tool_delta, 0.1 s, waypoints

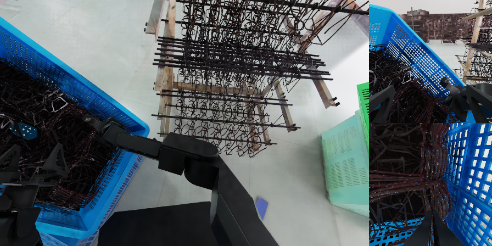R -296 624 288, -54 72 44, 48 -17 86, 2. L -350 405 126, -7 -2 100, 100 -1 7, 99. Camera 1137, 7 88 47, 100 -8 0

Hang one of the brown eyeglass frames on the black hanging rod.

R502502495501500501498 L499501500
